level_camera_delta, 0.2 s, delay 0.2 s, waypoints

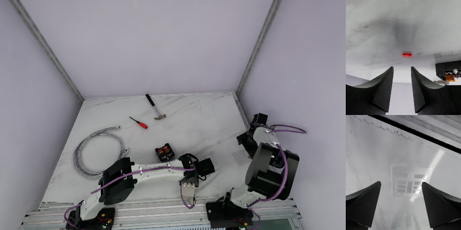R 380 783 377, 32 93 17, 37 5 -93, 79. L 76 801 287, 9 96 27, -99 7 11, 35. Camera 842, -1 78 62, 100 1 0

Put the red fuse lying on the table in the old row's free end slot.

R500500500501499500501 L496520502500503505500
